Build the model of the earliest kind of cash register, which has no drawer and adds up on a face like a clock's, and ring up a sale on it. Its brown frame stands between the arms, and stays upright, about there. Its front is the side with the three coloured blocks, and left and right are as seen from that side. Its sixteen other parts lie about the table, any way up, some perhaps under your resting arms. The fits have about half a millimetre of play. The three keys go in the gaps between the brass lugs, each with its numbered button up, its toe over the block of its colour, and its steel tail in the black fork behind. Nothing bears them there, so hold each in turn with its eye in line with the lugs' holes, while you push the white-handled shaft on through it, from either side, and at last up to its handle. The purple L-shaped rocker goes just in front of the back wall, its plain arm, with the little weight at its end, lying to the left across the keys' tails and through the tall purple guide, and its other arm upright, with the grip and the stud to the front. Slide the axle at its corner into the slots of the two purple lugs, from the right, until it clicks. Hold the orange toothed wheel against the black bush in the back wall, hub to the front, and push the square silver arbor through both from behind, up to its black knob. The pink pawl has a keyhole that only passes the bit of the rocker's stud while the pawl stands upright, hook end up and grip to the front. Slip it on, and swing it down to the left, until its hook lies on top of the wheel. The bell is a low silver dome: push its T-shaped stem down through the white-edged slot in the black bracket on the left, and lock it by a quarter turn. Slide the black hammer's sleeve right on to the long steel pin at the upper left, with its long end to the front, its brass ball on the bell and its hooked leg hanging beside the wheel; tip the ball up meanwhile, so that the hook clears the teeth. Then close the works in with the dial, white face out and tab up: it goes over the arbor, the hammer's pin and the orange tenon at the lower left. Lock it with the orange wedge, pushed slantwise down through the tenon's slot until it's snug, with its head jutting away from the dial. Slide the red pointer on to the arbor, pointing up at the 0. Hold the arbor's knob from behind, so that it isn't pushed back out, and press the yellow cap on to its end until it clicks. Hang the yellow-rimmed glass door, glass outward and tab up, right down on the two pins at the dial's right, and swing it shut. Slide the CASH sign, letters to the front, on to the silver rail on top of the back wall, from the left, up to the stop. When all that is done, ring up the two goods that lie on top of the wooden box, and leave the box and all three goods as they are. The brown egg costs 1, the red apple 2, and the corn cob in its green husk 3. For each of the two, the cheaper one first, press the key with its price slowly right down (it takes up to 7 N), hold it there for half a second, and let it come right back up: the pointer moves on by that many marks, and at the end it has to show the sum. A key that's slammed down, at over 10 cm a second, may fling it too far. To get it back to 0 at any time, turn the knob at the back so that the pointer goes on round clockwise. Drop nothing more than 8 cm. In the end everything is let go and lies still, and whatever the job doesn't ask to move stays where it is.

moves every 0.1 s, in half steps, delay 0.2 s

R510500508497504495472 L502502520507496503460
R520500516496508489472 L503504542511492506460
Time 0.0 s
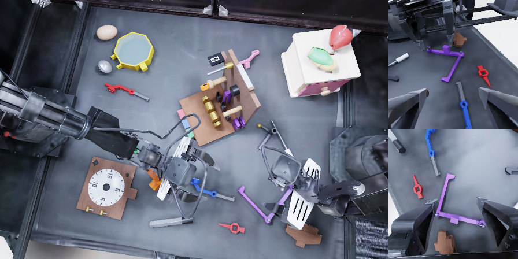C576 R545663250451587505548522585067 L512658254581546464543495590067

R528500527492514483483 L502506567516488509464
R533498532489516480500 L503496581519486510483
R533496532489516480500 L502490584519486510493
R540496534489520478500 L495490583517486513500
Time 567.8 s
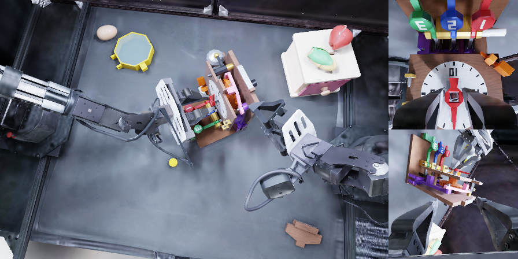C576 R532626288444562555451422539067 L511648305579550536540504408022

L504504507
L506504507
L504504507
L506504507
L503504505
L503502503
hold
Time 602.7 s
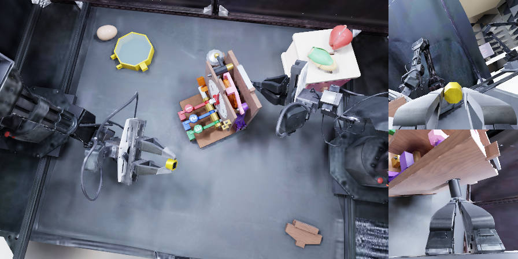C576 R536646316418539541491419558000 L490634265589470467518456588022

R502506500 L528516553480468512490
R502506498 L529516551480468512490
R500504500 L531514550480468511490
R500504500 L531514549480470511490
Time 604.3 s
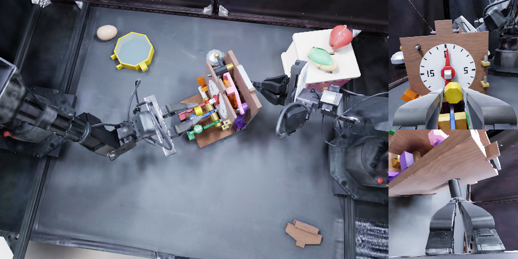C576 R536646316418539541491419558000 L504648300593499536464490593022

R500504500 L515480511498494498490
R500504500 L517482511496492499490
R500504500 L514480507497494497490
R500504500 L512476499
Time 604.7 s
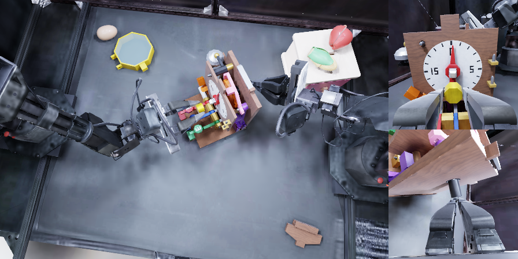C576 R536646316418539541491419558000 L505649302591502540460492591022

R500504500 L509478496
L509478496
R502506500 L509478494
R500504500 L509478496
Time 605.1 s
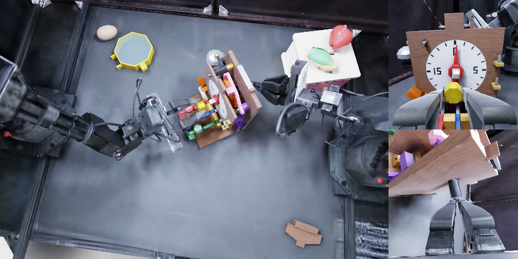C576 R536646316418539541491419558000 L506649303590503543458493590022

R500504500 L507480496
R500504500 L505488495
R500504500 L503492497
R500504500 L500496498
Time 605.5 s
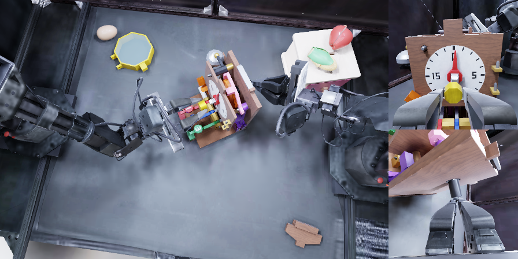C576 R536646316418539541491419558000 L507647303591501542458493590022

R500504500
R500504500
R500504498
R502504500
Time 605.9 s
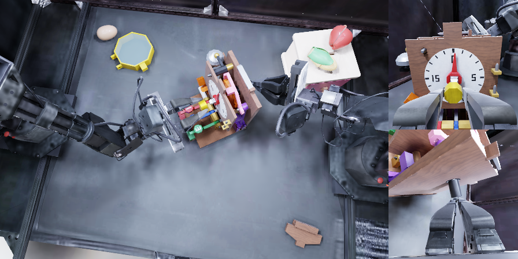C576 R536646316418539541491419558000 L507646303591501542458493590022

R500504498 L504498501
L511498502
R498500498 L511498504
L510500508
L508502510
R497500497 L510504508
L508506507
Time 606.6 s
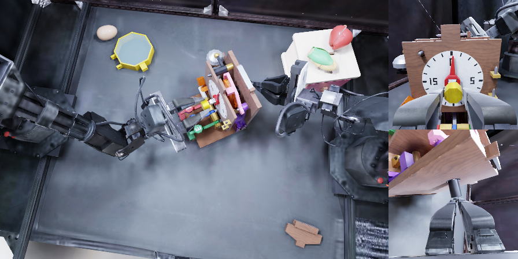C576 R536646316418539541491419559000 L509645303591500542458494591022

L508508509
L508510509
R499502496 L510510508
L508508509
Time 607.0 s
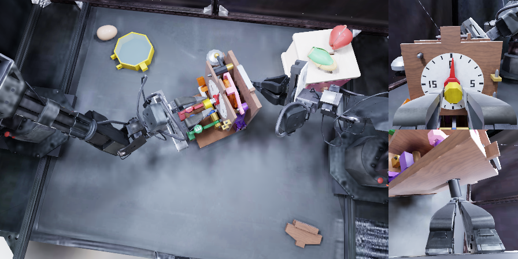C576 R536646316418539541491420559000 L510645303591500542458494591022

R497500497 L506508507
R497498497 L503510505
L503508505
L501506506
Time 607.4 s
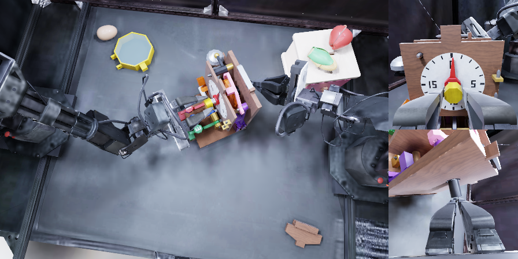C576 R536646316418539541491420559000 L510645304591501542458494591022

L500506502
L500504500
hold
hold
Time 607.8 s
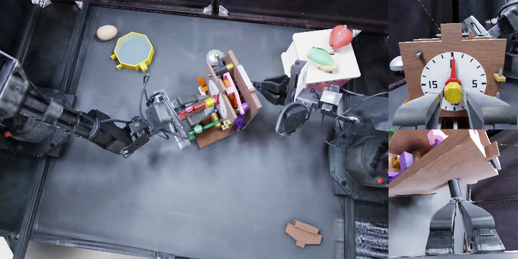C576 R536646316418539541491420559000 L511646304591500542458493591022

R497500497 L498504500
R497500497
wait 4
R497500497 L500502502
R495498495 L501500506
R494500493 L503500505
R494498491 L506502507
R492498491 L506500511
R494498491 L506500511
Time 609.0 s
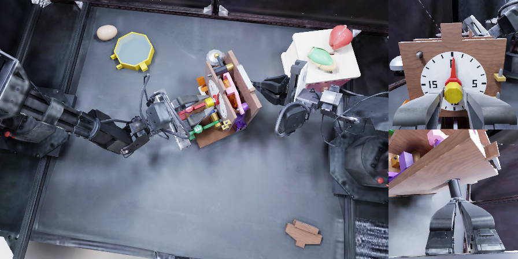C576 R536646316418539542491420559000 L511646304591500542458493591022

R494498491 L506502511
R494498491 L509500512
R494500493 L507500513
R492500491 L506498511
